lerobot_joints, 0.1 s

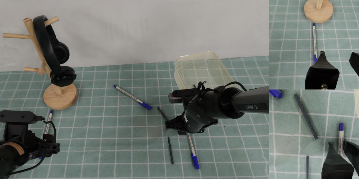R joints 34 122 -64 -13 22 40, 345 -101 13, 22 2 -97, 8 -100 0, 25. L joints 3 85 -17 21 -15 -13, 288 299 97, 64 -4 -77, -9 -100 -2, 50. Camera 35 38 641, 60 2 -80, -1 -100 -4
{"right_j1.pos": 33.8, "right_j2.pos": 122.0, "right_j3.pos": -63.8, "right_j4.pos": -12.6, "right_j5.pos": 22.4, "right_j6.pos": 39.9, "right_grip.pos": 25, "left_j1.pos": 3.2, "left_j2.pos": 84.5, "left_j3.pos": -16.9, "left_j4.pos": 20.7, "left_j5.pos": -14.5, "left_j6.pos": -12.5, "left_grip.pos": 50}

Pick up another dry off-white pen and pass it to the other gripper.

{"right_j1.pos": 33.5, "right_j2.pos": 122.3, "right_j3.pos": -63.8, "right_j4.pos": -13.9, "right_j5.pos": 22.2, "right_j6.pos": 40.2, "right_grip.pos": 24, "left_j1.pos": 3.2, "left_j2.pos": 84.5, "left_j3.pos": -16.9, "left_j4.pos": 20.7, "left_j5.pos": -14.5, "left_j6.pos": -12.5, "left_grip.pos": 50}
